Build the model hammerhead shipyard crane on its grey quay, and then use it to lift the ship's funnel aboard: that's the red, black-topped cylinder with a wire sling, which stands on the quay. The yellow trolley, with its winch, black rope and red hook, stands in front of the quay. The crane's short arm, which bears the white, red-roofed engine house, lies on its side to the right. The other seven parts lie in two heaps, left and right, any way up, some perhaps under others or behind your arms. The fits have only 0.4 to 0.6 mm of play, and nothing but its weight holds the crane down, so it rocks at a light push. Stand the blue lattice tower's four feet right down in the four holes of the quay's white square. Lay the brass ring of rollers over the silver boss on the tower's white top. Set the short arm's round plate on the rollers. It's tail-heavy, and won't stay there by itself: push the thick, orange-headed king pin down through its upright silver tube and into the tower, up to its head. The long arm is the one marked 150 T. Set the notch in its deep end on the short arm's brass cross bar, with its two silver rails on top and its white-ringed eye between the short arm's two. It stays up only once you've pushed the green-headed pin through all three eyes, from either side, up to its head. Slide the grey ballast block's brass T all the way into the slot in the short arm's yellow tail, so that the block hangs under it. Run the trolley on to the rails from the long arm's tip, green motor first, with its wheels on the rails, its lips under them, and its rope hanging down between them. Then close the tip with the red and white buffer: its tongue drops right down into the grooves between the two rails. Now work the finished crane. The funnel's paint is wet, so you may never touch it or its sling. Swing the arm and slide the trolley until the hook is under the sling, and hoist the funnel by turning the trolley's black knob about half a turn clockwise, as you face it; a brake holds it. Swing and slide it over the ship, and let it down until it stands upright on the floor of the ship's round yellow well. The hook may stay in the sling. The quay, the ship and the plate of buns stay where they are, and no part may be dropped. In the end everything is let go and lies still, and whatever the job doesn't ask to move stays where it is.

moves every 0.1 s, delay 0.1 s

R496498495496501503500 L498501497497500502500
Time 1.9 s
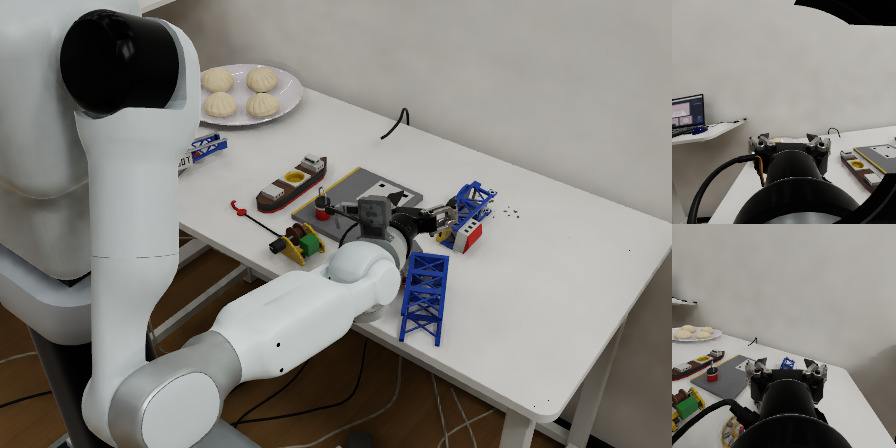C538 R540691513541520589591484461090e448662378 L416677591556509582580517443090e330660451

R491497489492502505500 L496501495493501504500
R483490479486503509500 L492499489487501509500e465486509
R476489470480505514500 L489498484482502513500e455484517
R472484467478505515500 L491496479480503514500
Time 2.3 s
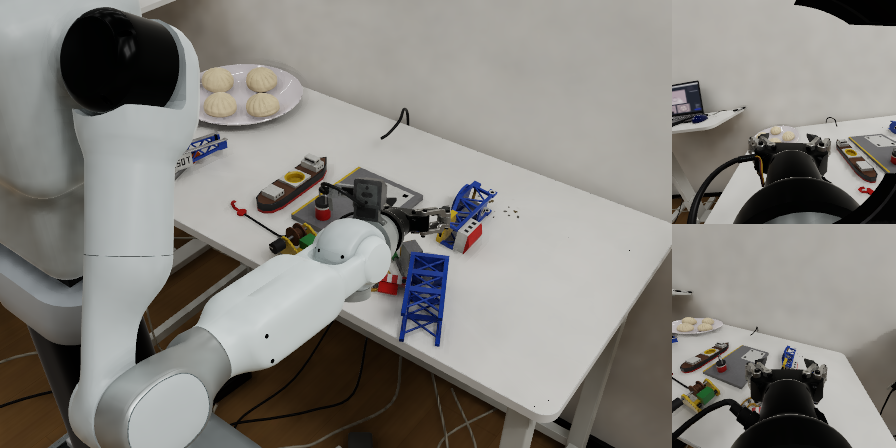C538 R534691504541543580591490459090e451657372 L412680587554532578578515439090e323657455

R471487468478504515500 L489495481479503514500
R473496469478504514500e635395443 L489500482479503514500e421469592
R465517460469501517500e655375462 L489503484481502514500e390428652
R457531452463501520500e653370495 L485527475476504520500e406405671
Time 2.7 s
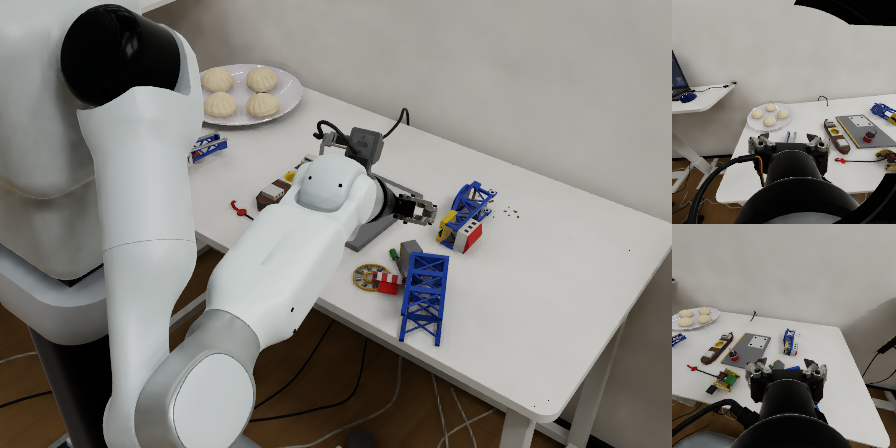C538 R526688494536568564588500452090e476636362 L409680581550559563575508434090e303647481

R453537446460502522500e634386521 L480541468470505524500e440397670
R459535450464501519500e607406533 L474549466467505527500e471400658
R468528455469501514500e583422537 L469550468467505529500e496407642
R486513472481499506500e554443530 L469541477474503526500e509426609
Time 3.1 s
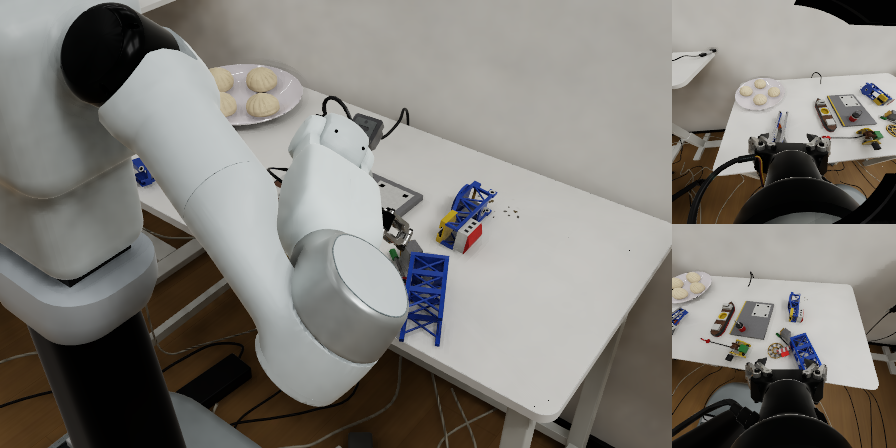C538 R513699480519592535586502448090e503612364 L406693570538585536570499429090e290625519

R502500492494497499500 L472529488482502521500e514446576
R502499499 L484512500493501511500e509472535
Re506491504 L496503504
Re506492504
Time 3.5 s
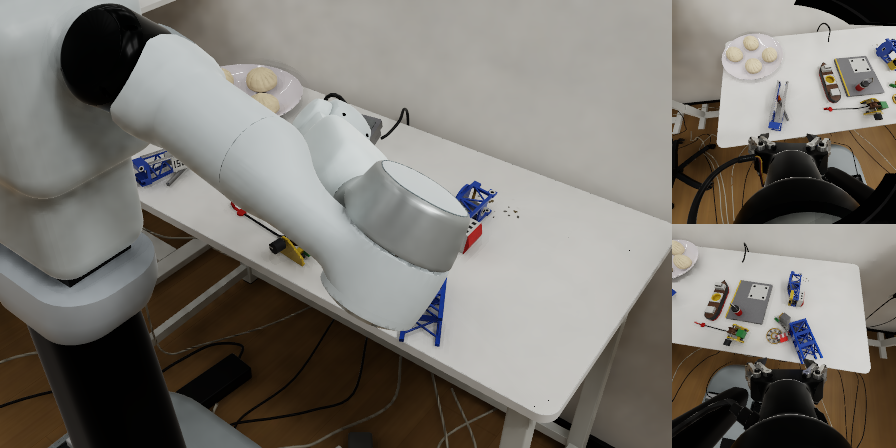C538 R513698479519592533586500449090e512603369 L400698569526593526569501428090e292613537

hold
hold
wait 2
R504498506503501497500 L505498507502501500495
R508496512507501495500 L511497515503503501495
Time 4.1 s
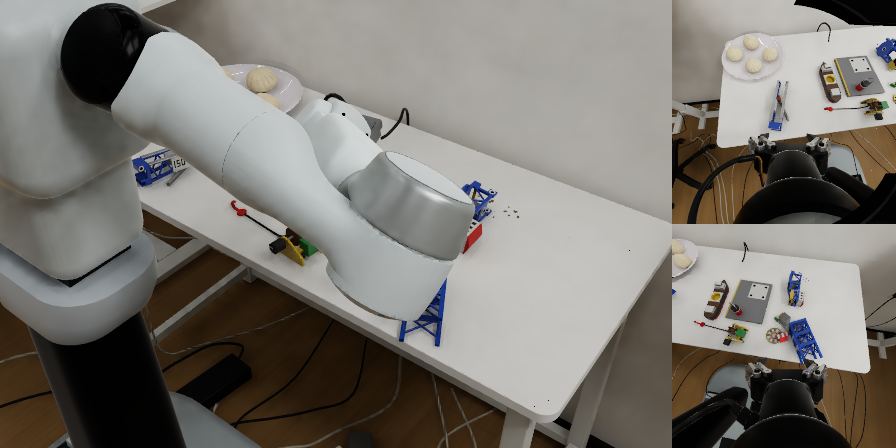C538 R515698481522591535586499449090e512602369 L402698570526593527568502427088e295613541

R513493523514501490500 L525498530506506503491e525500537
R519492531521503486500e498501499 L534499543509508505494e539494553
R516495534521502486500e501512504 L542503551506509508491e556482567
R518497534517500485500 L548507559503509510494e573466576
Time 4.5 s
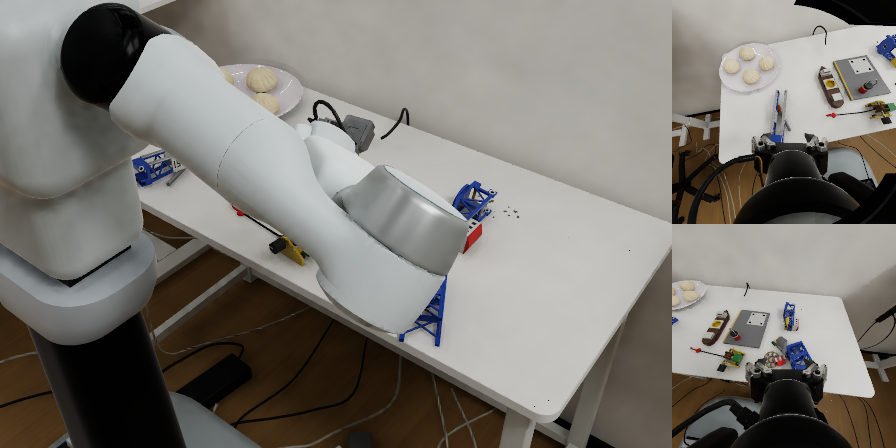C538 R523694494540572557585495447090e509611369 L412699579524593528562508422078e305613553

R521497543510498489500 L545515563495508513491e590439582
R521500547503497494500 L540521569488507517494e612408584
R523501545493496500500 L517525569480504520500e627378575
R520507538485494505500 L492526574476500523500e645358560
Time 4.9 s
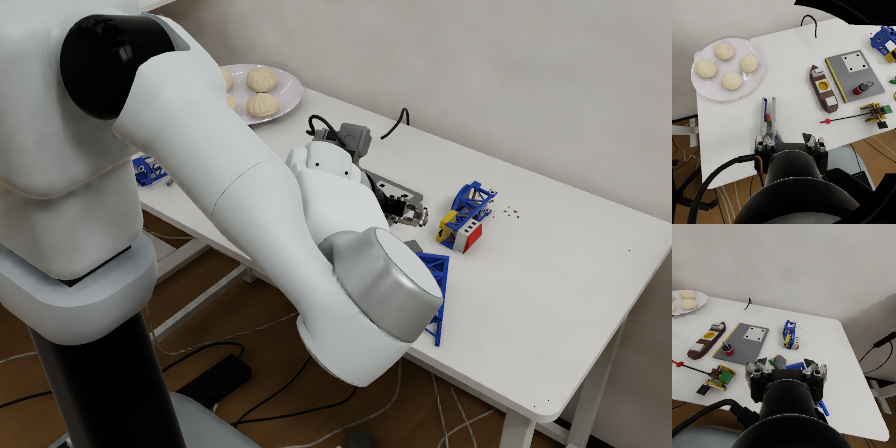C538 R529698505541572556587488452090e510624375 L426708577522597510554497416070e324605568

R519506528482493508500e552481558 L466514578481497522500e625364539
R518510516478492510500e575424568 L447500586488493520500e602376520
R527514495472490510500e576384577 L449485589497491515500e575398505
R536519482466490513500e568356598 L460480577503492510500e550427496
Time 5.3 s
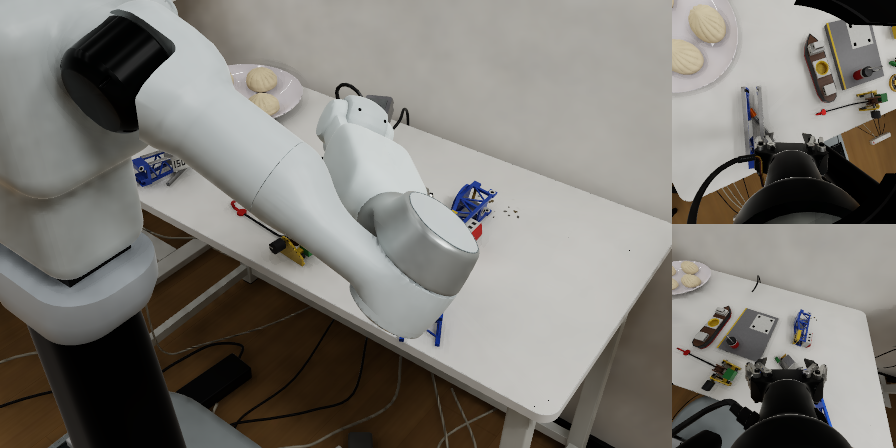C538 R526705516522587545594493467090e523621396 L419715589504599488556487418070e351581579

R546522468460490515500e554334622 L480484549506496505500e528461494
R562522455454490516500e533310658 L494496510
R581512447455492511500e517317654
R606499440457495504500e501324647 Le517488497
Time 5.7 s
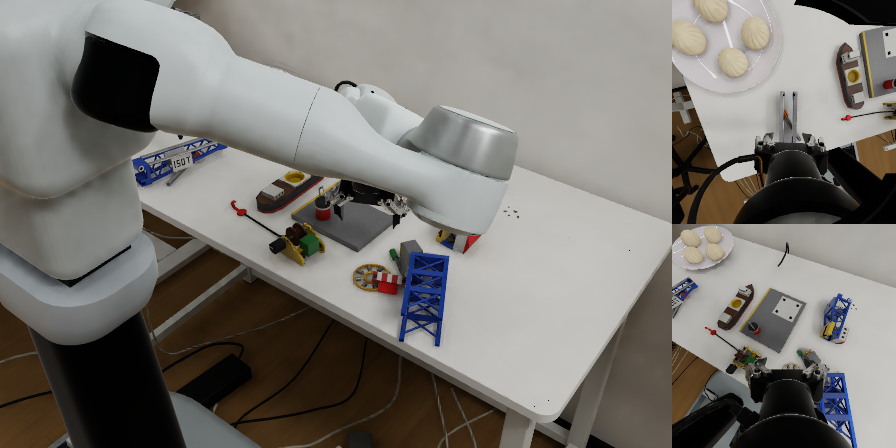C538 R509717518497595530598509484090e533605416 L415712596502600491558492419070e361568578

R627481442465500495500e491343617 Le517489497
R638467449473504489500e484366586 L498500501
R634460462482506485500e482397555
R603461481491506486500e484434528
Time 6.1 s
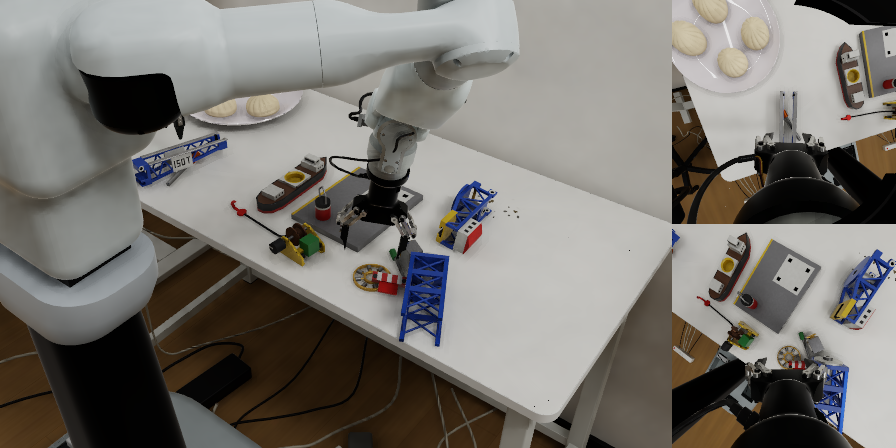C538 R529718504493600502598507484090e535581441 L415712596501600491558492419070e364566577

R547477498498502492500
R499497500
R499501498
hold
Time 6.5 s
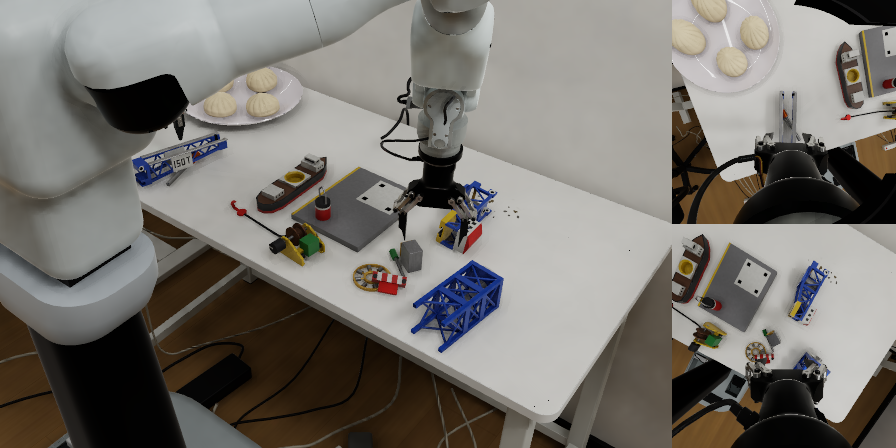C538 R541713504500600500598500482090e532568446 L416712596502600491558492419070e364566577

hold
hold
R519499492500517492500
R537497484501534484500
R541496479503540482500
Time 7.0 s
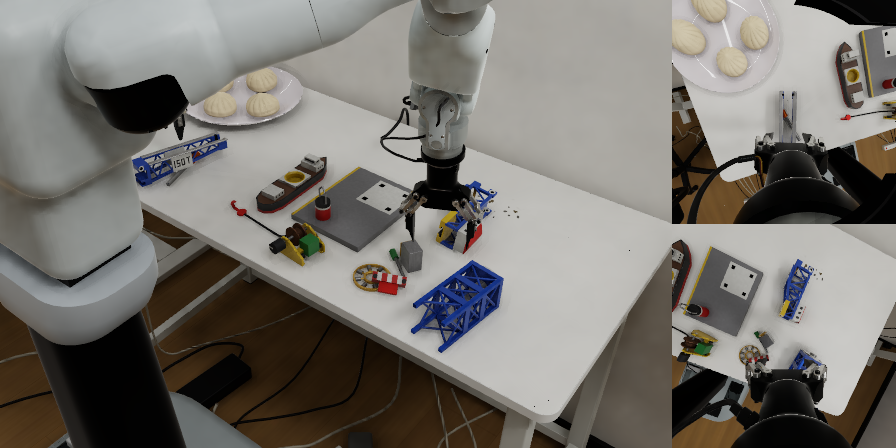C538 R549712501512599499590488459090e532568444 L416712596502600491558492419070e364566577

R540496479504540482500e502502492
R522498486502522490500e501502497
R504501495500505498500
R499502499
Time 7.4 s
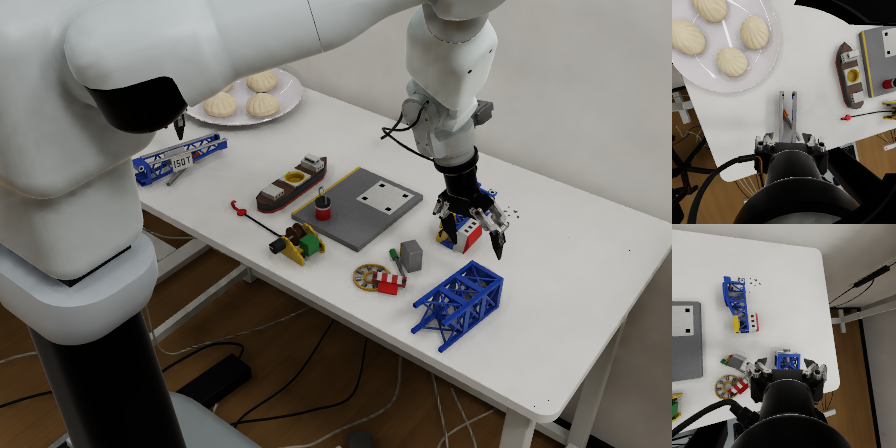C538 R559711496528596496568477430090e533569442 L416712596502600491558492419070e364566577

hold
hold
hold
R506503493510500508500
R512506487519500517500
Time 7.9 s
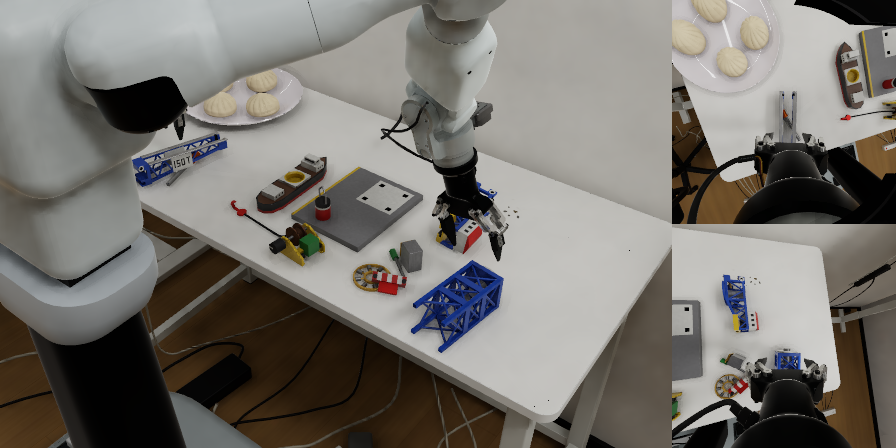C538 R558712497519598506572491431090e533570436 L416712596502600491558492419070e364566577

R516503480512504511500
R511500487503504502500
R500498502
R500498503
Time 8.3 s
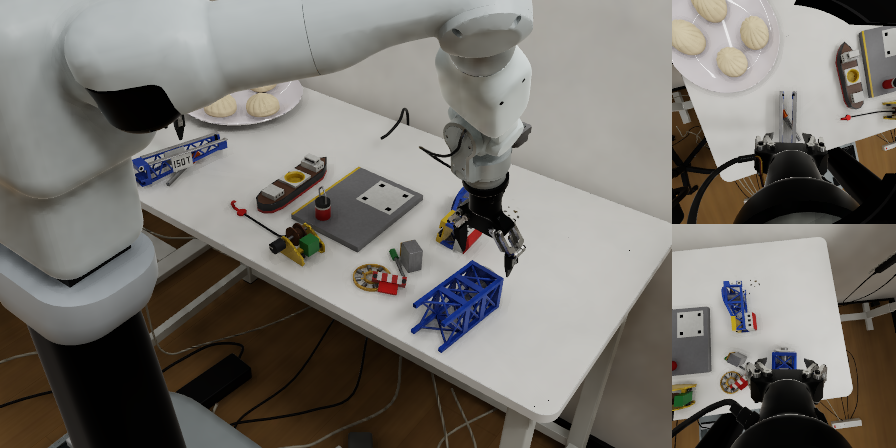C538 R562713492513598511569499428090e534571426 L416712596502600491558492419070e364566577

R500499502
R500499502
R500499502
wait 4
R501499501497499506500
R502498501494499513500
R508498503496500507500
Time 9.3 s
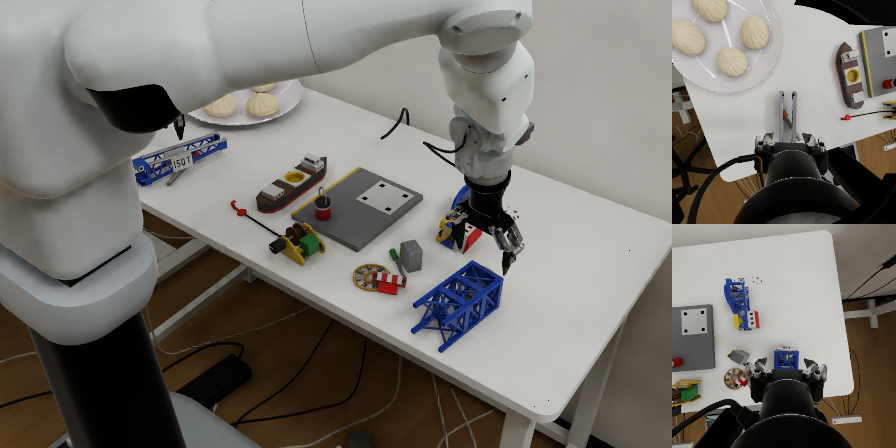C538 R561712492503600508570503429090e534571428 L416712596502600491558492419070e364566577

R506500502e499498513
R499502498e499497507
R500501497
hold
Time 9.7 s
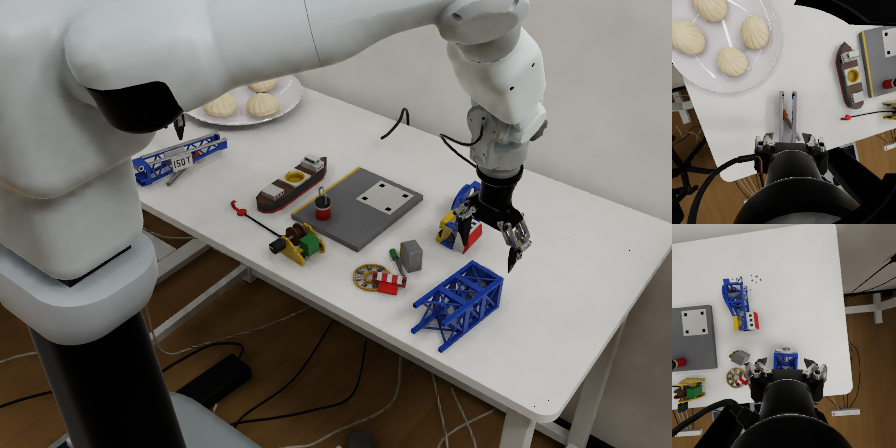C538 R562712493503600506570503429090e534571431 L416712596502600491558492419070e364566577

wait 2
R499501498503500494500
R498502497507501488500
R492502495505501494500
R493501495
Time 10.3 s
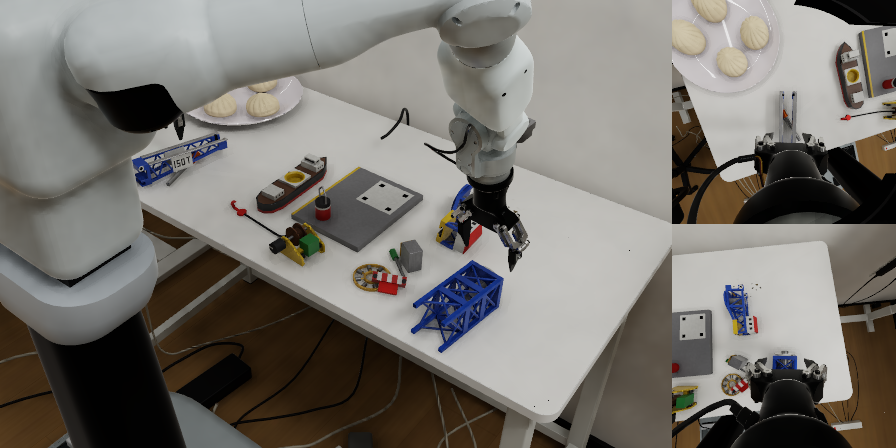C538 R562713492513598512569500428090e534570428 L416712596502600491558492419070e364566577

Re499497503
Re499497504
hold
hold
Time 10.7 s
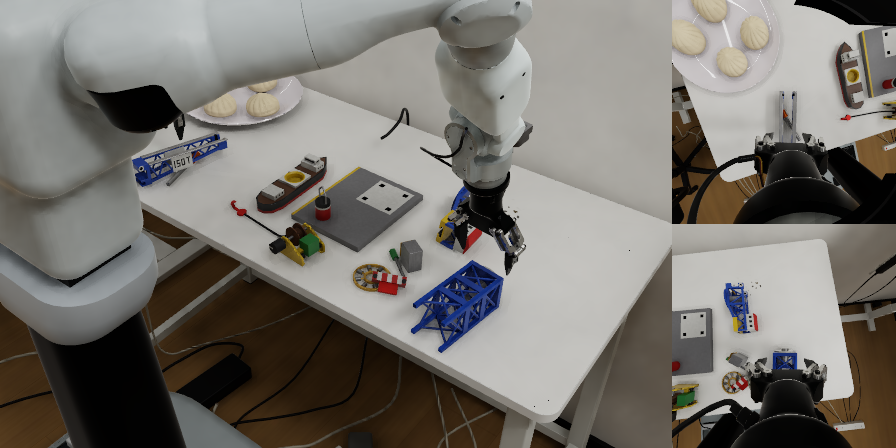C538 R562712492513598513569500428090e534570428 L416712596502600491558492419070e364566577

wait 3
R502509502500499505500 L492504493498500501500
R503518503501499510500 L483508487496501502500
R506522501501500506500 L480512485496501503500e510497499
R504523499 L481515485497501503500e518496499
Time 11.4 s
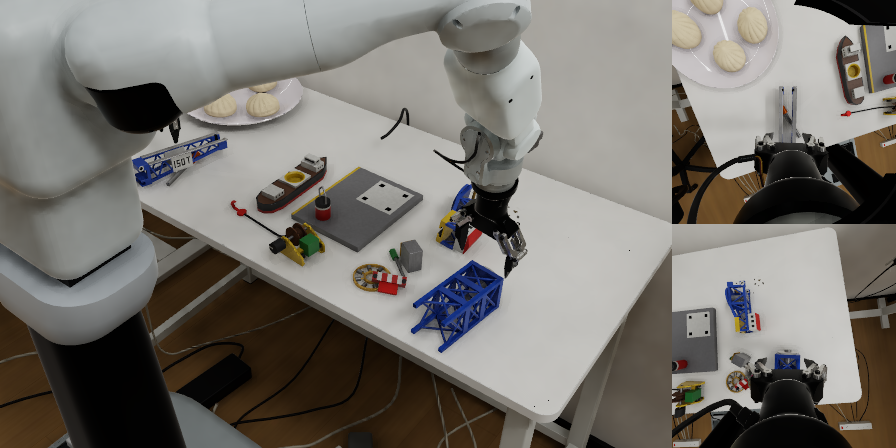C538 R563718494504599515570508429090e535573432 L411716592500599487557490419070e365567578

R500519501e500507519 L486516489498501502500
R500515501e500504520 L490518491
R501511500 L494518493e519506501
R500508499 L496516496e524504500
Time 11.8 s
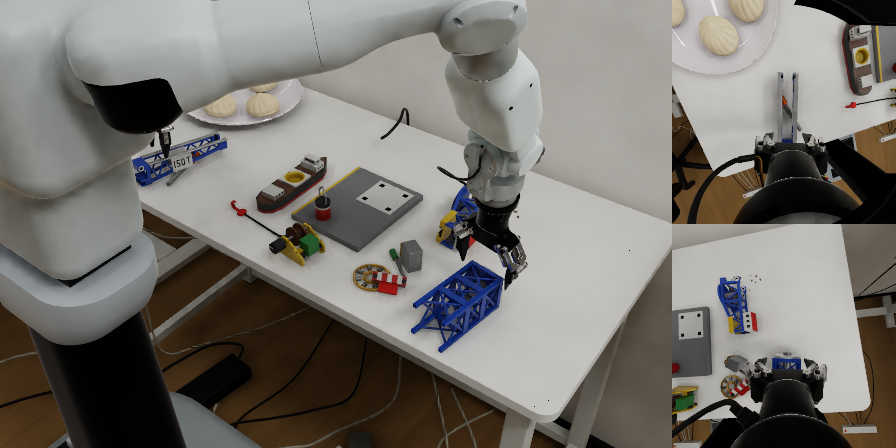C538 R563723494504599515570508429090e535575436 L408721589499599485557488419070e370568578

R500505499 L497511499
R500503499 L497508499
R501501500500500501460e499498508 L499504499500500501460
R501501500500500501460e499497508 L499502499500500501460e508500499
